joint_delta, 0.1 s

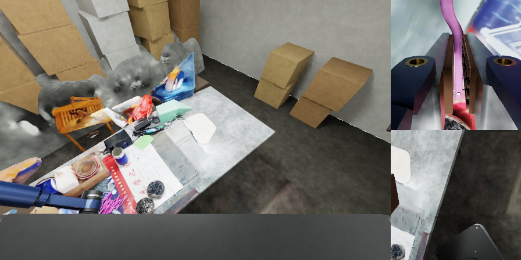R joints 88 -66 -147 87 141 52, 249 -508 739, 57 -1 -82, -51 -79 -34, 75. L joints 68 59 -80 149 -36 -61, 128 390 81, -1 1 -100, 39 92 0, 5. Torso joints 417. Base. Camera 23 1 1049, 63 0 -78, 0 -100 0

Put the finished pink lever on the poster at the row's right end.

L502490506491515467495 B500500500
